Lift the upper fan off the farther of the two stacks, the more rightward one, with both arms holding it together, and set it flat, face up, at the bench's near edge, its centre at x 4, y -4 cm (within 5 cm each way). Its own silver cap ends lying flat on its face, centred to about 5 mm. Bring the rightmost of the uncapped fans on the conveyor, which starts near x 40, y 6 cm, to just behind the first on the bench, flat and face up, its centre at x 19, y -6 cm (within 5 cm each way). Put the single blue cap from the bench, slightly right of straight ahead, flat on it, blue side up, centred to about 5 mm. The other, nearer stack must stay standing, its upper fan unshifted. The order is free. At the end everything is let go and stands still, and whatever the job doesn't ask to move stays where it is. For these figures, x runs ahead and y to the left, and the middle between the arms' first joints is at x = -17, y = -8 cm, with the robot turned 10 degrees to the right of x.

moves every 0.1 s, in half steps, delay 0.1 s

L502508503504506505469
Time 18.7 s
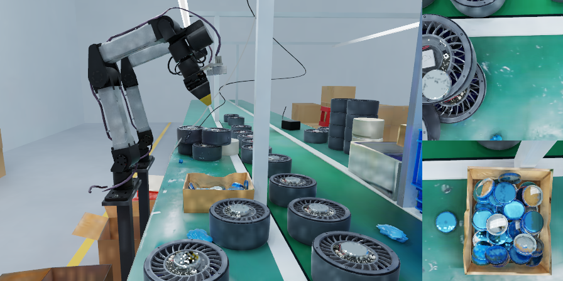C511 R497516482548588500497502400095 L494515591551586501503499400094

L505516506506514508469
L509532516510526517483
L511544522515536524500
L513556528519550533500
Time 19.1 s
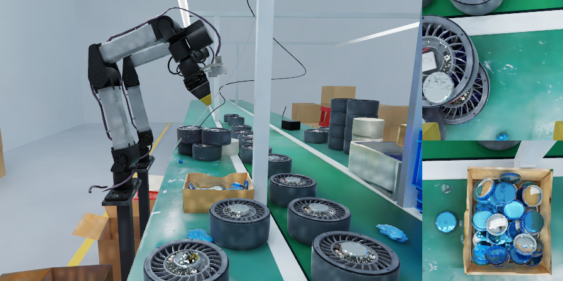C511 R497516482548588500497502400095 L495517592547588500497502400064

L511562529524560539500
L510564534526568543500
L507564537529572543500
L504562539529574543500
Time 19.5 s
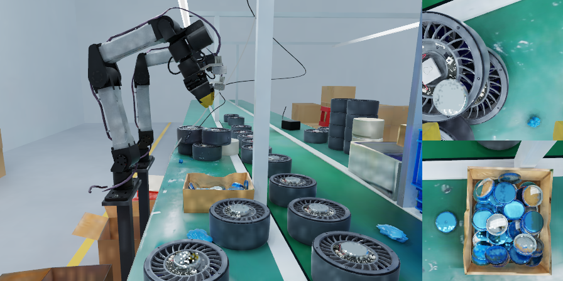C511 R497516482548588500497502400095 L500529596529596499470508405064

L504560542530574545500
L500554544529576546500
L497552547530576547500
L488544548529574546500
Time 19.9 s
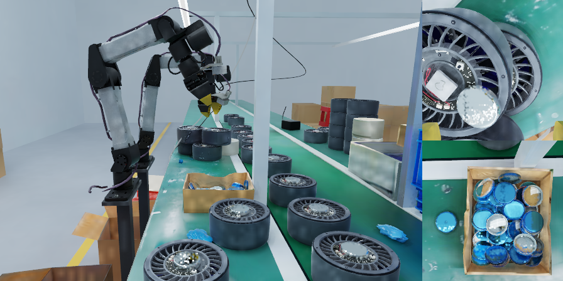C511 R497516482548588500497502400095 L504540602509599506438511422064

L481536549527572547500
L476522545524564542500
L472518543521558542500
L472512533516544535500
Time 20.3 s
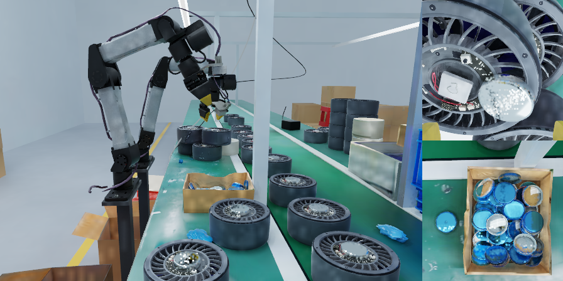C511 R497516482548588500497502400095 L504546608495598519416506447064

L472512526513534531500
L476510515505522524500
L479510508501514519500
L482508503501510514500
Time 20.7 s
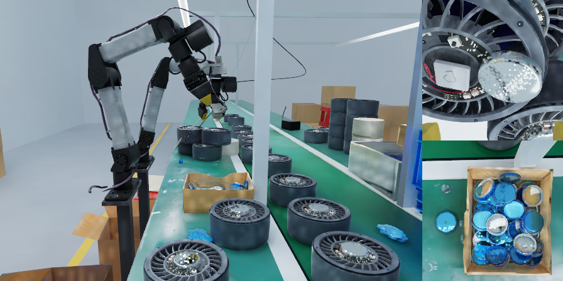C511 R497516482548588500497502400095 L502547611490596527408501461064

L484508499499506513500
L484508499499504513500
L483506497498504511500
L485506496498502511500
